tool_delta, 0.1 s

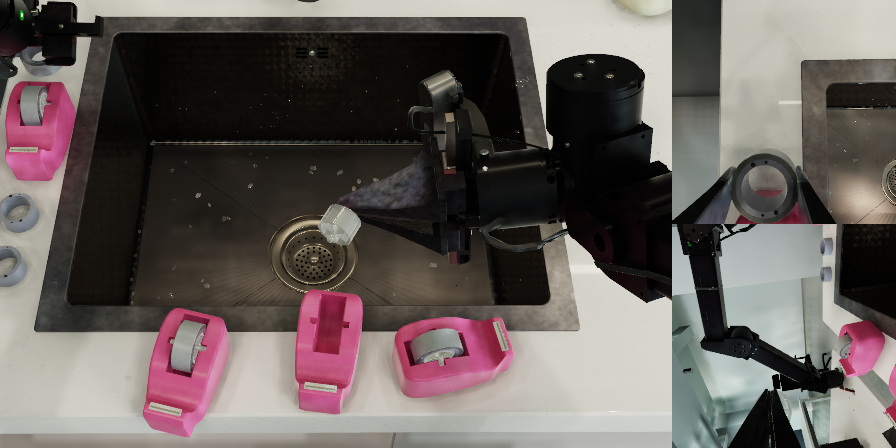R 21 517 322, -99 13 -5, 13 99 -10, 3. L -301 627 581, 0 87 49, 100 1 -1, 42. Camera 686, 1 86 51, 100 -1 0

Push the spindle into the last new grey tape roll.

R500500500500500500497 L498533432501527523489
